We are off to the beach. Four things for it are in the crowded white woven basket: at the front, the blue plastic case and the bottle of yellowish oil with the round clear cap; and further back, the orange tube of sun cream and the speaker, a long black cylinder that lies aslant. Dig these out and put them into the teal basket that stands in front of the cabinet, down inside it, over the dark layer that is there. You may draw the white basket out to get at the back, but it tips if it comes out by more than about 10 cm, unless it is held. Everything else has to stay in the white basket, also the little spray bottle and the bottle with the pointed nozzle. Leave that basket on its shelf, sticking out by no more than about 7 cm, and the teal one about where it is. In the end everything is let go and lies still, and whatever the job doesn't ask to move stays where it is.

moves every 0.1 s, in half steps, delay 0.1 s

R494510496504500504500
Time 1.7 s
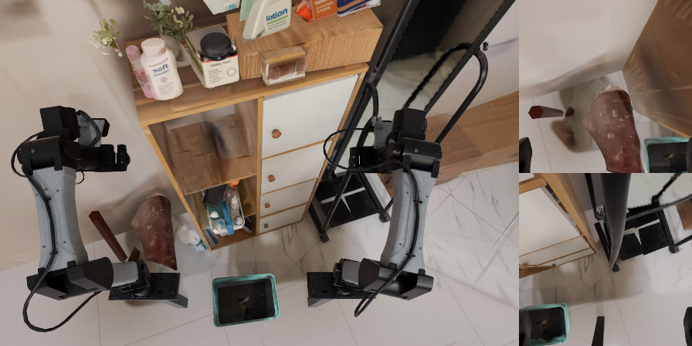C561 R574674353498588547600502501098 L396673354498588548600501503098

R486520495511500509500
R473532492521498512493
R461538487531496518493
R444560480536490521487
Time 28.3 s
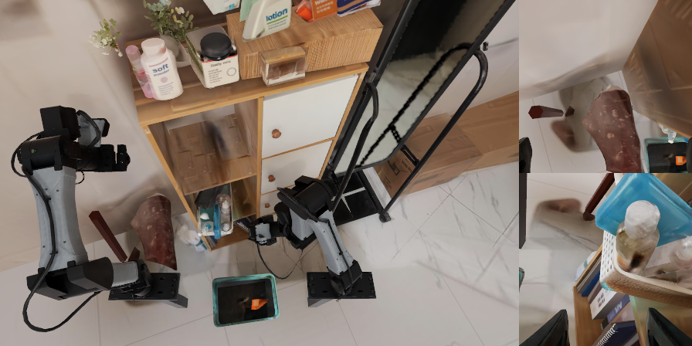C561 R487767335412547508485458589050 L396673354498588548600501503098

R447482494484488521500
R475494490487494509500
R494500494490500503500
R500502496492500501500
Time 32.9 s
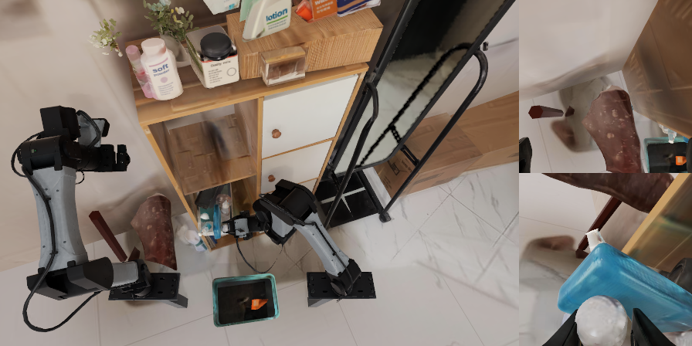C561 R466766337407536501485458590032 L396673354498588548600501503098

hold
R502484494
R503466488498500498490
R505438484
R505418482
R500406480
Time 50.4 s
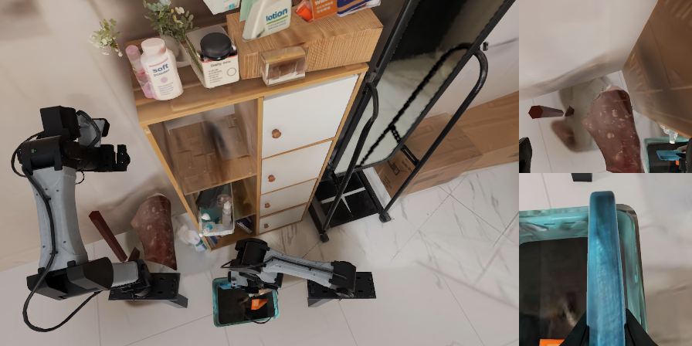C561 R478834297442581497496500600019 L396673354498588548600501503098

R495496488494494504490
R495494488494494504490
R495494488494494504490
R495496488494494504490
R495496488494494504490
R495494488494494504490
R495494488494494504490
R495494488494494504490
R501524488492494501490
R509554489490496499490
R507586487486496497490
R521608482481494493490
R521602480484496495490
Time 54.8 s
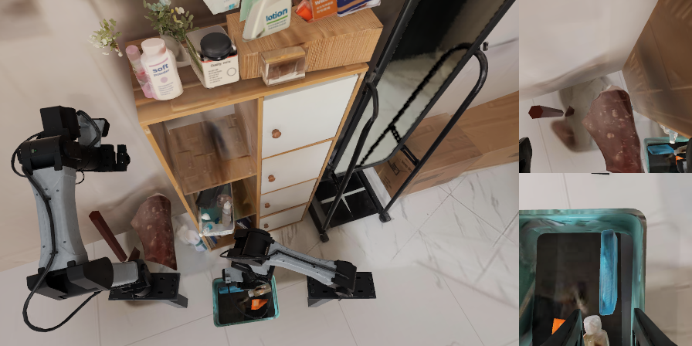C561 R476823298453587488485506599033 L396673354498588548600501503098

R491336535539476491500
R495340538542478495496
R497344542542482499500
R491350561542488503500
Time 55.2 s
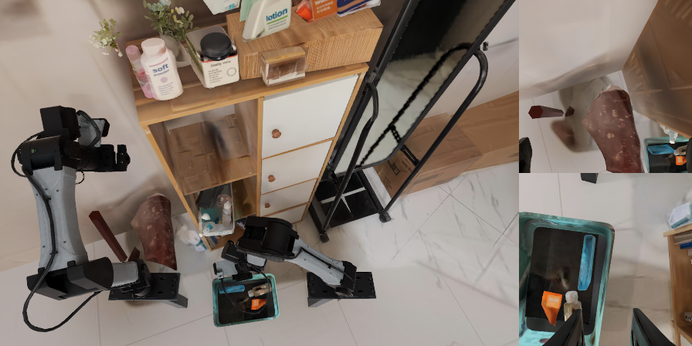C561 R474798303459591496476494597032 L396673354498588548600501503098

R488354577540494505500
R486378601537504505500
R484398626533512506500
R488456629522520500500
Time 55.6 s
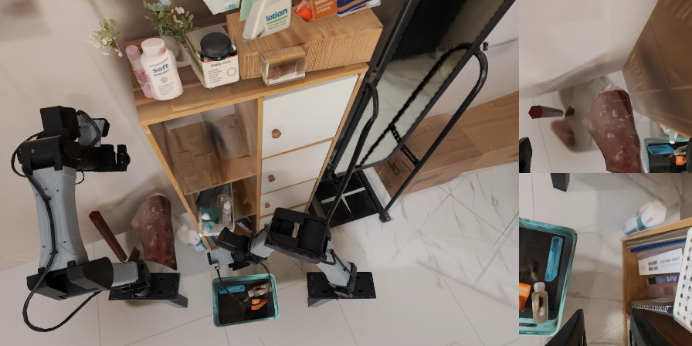C561 R471772314457590510472476593030 L396673354498588548600501503098

R493496621512524497500
R497518587502522498500
R504536556494518496500
R506522526496510496500
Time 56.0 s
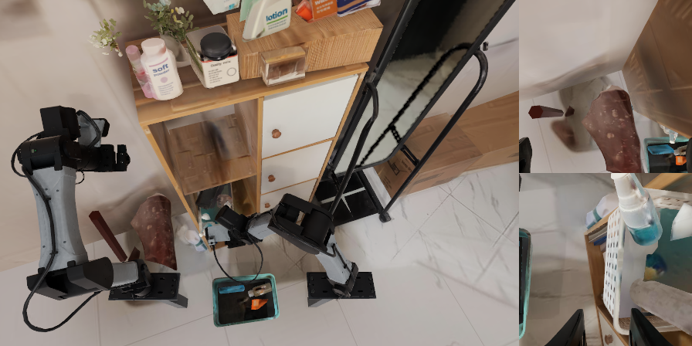C561 R469769332457588520484470594030 L396673354498588548600501503098

R501504514502504498500
R498498506
R496498506
R496498506
R496498506
R496498506
R496498506
R498498504
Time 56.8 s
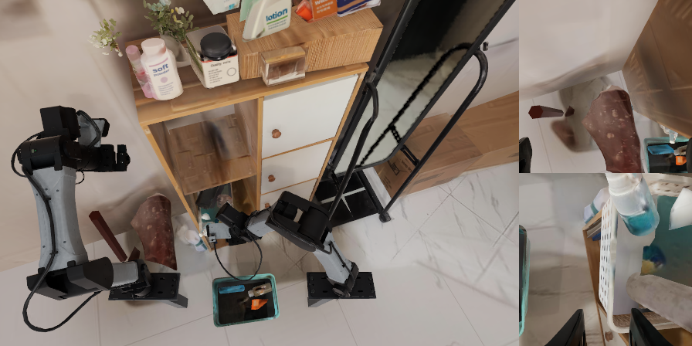C561 R469770334459589521485471595030 L396673354498588548600501503098

hold
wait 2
R493522509502502498495
R483544513502502498495
R479564518
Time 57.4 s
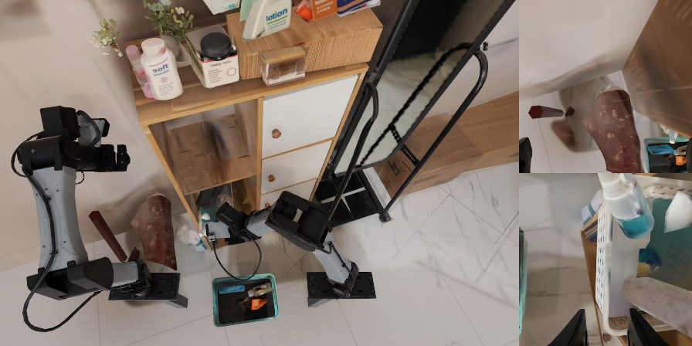C561 R468771335458588522486470594027 L396673354498588548600501503098

R483574517502500496500
R485566515
R483554517
R491534513
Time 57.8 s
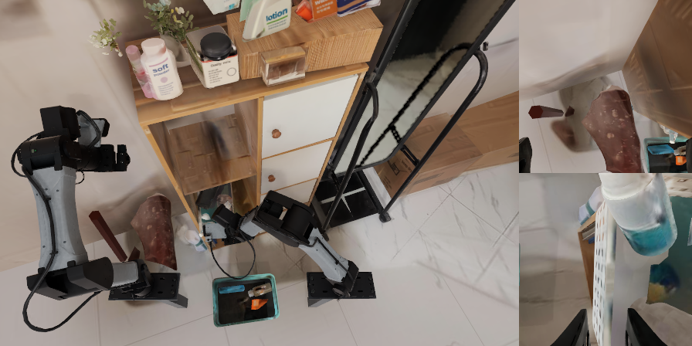C561 R464781338460589522486470594026 L396673354498588548600501503098

R497520510
R503512508502498500495
R503512508502498500495
R504512506502500498493
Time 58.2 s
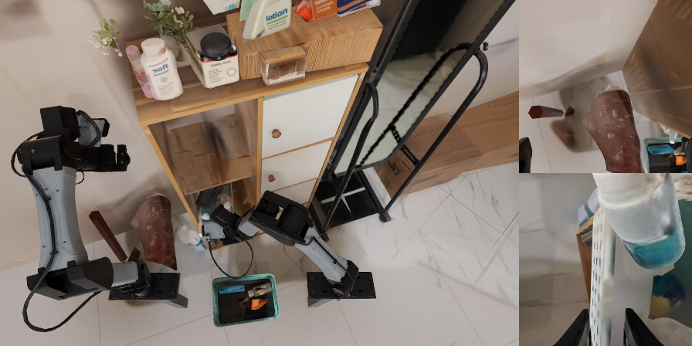C561 R463783338459589522485470594022 L396673354498588548600501503098

R506514506500500498493
R504512506500500498493
R506514504500500498493
R506512506502500498494
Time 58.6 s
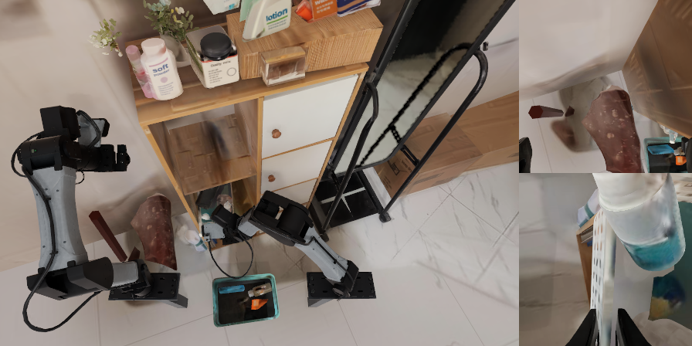C561 R463783338459589522485470594012 L396673354498588548600501503098

R507512508502502498495
R507512510502502498495
R507512510502502498495
R505512510504500498495
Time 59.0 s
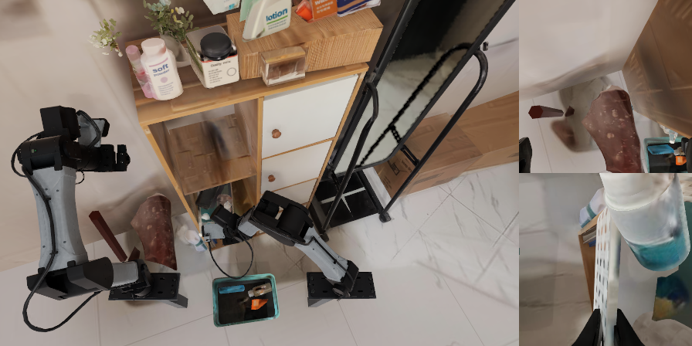C561 R463783338459589521485471594009 L396673354498588548600501503098

R517500507502496502506
R528488504498490504500
R543488509500486504500
R553486512502484502500
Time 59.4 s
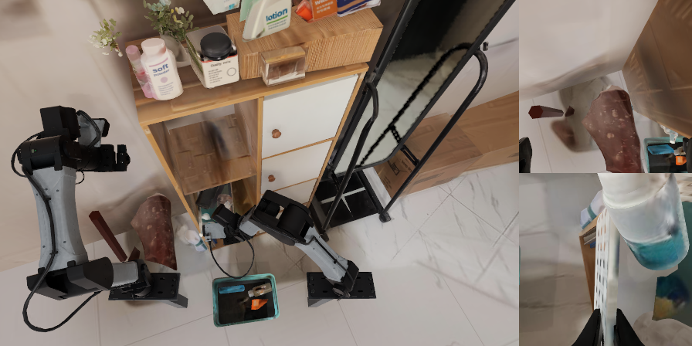C561 R464783338458589519485472595008 L396673354498588548600501503098

R553486514504482502500
R549486514504482502500
R547488516506482502500
R547486516506480504500
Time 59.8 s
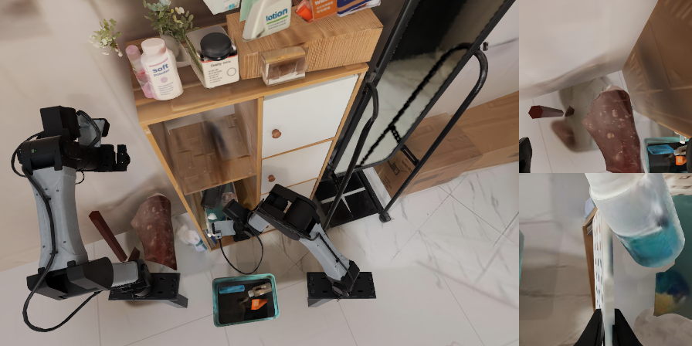C561 R472783340457589516480473594007 L396673354498588548600501503098

R548486518506480504500
R550486522506482502500
R548488520506484502500
R550488518506486500500
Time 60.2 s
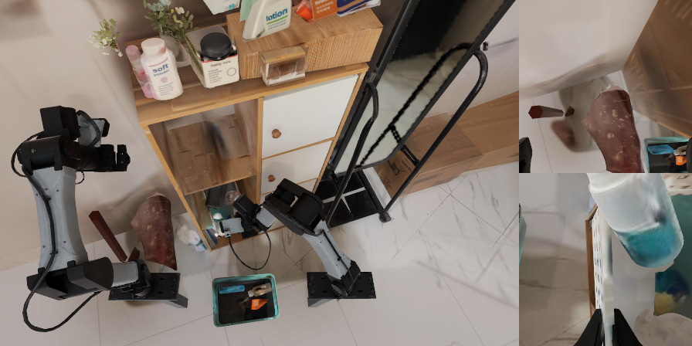C561 R478783342455588512472473592007 L396673354498588548600501503098

R537490513504490500500
R525488510504494500500
R515492511506500498519
R511498511508502497519
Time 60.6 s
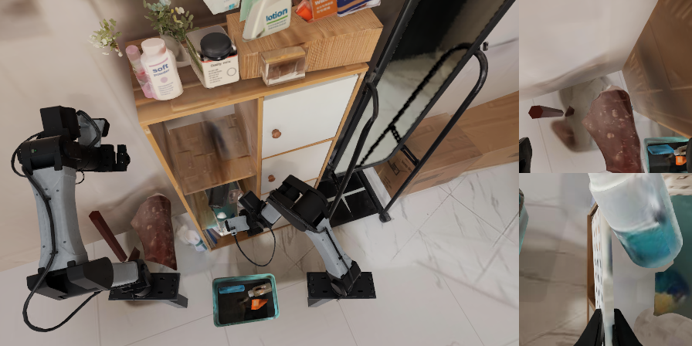C561 R482783344454588510468473591011 L396673354498588548600501503098

R509498509506502498510
R506496506
R506496504
R504496502
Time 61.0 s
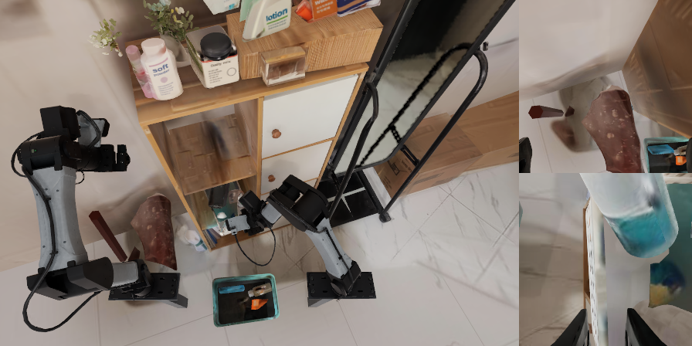C561 R483783345456589513469471591025 L396673354498588548600501503098

R504494502
R504496502
R504496502
R504494502
R504494502
R504496502
R504496502
R504496502
R504494502
R504472494506500502500
R503452486510500503500
R506424477509514507500
R506412471505528512500
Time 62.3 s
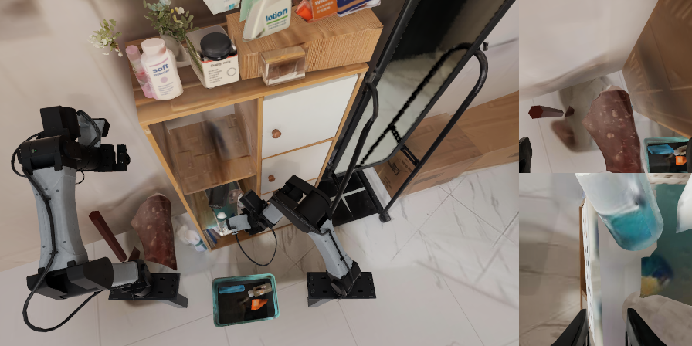C561 R484779345456588516470468590025 L396673354498588548600501503098

R504418472491554519507
R502432478480574524507
R503448484470590526510
R501456486466598529506
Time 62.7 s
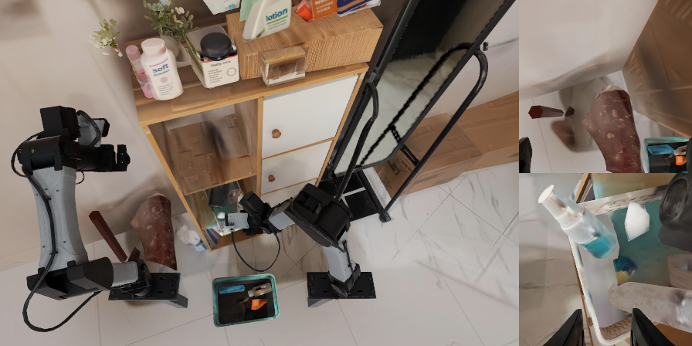C561 R483765342452584526494468594033 L396673354498588548600501503098

R482450497467600537511
R466444507471602542508
R461468513473604540514
R453486520475606538511
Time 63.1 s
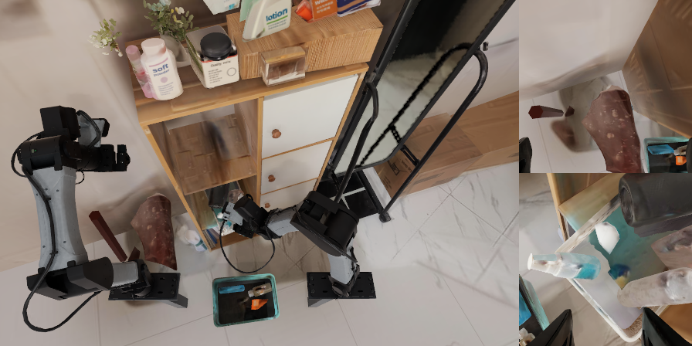C561 R479758341452581535536482592045 L396673354498588548600501503098

R452496530479604540514
R458512531481602538509
R467520535485596537509
R467520539489592539506
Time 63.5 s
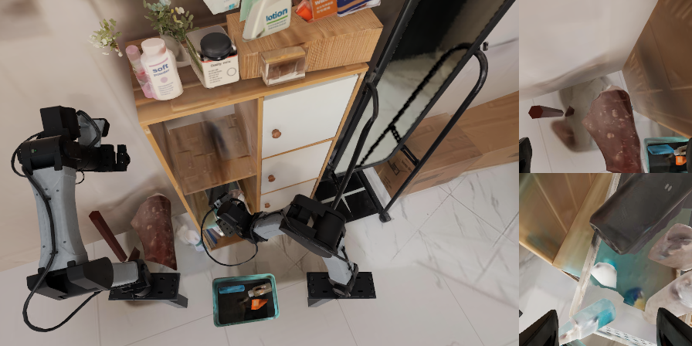C561 R469756345458576550579503561064 L396673354498588548600501503098

R475526538491586537507
R479530538493580535500
R485534535494574531500
R486536533496570530500
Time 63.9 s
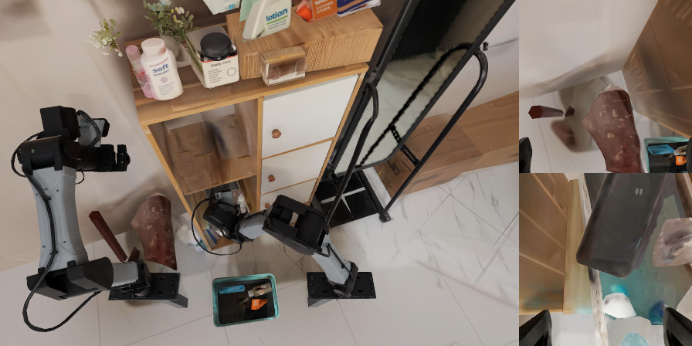C561 R463759351468572561595520525072 L396673354498588548600501503098

R492532527498558526500
R496530522500546520500
R501512516499530514500
R501496512501518510500
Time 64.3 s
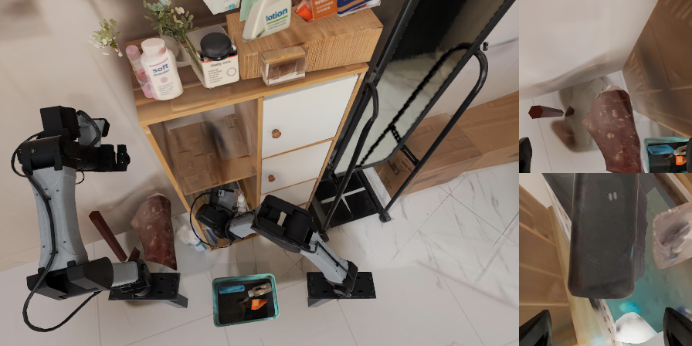C561 R460763356476571567595532500072 L396673354498588548600501503098

R505494508502510506500
R502494506502506504500
R502494504502506502500
R502496504502506502500
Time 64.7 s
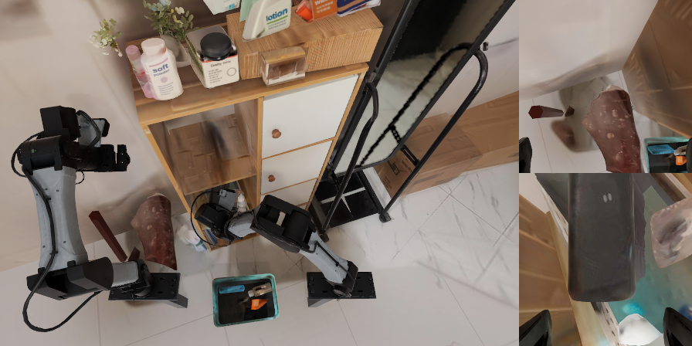C561 R460763356477570567594534496072 L396673354498588548600501503098

R500494504504504502500
R500494504
R500494504
R500494504
R500494504
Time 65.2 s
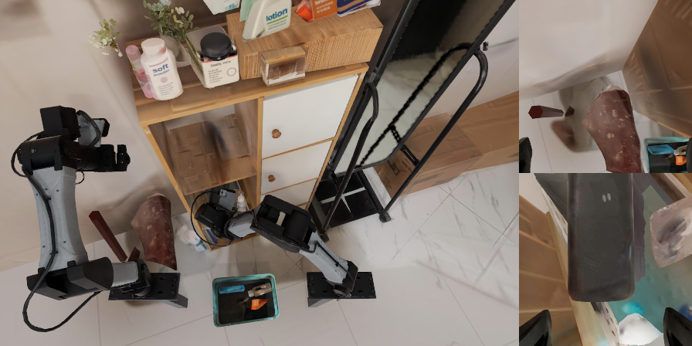C561 R460763356477570567594535496072 L396673354498588548600501503098

R500496504
R500496504
hold
hold
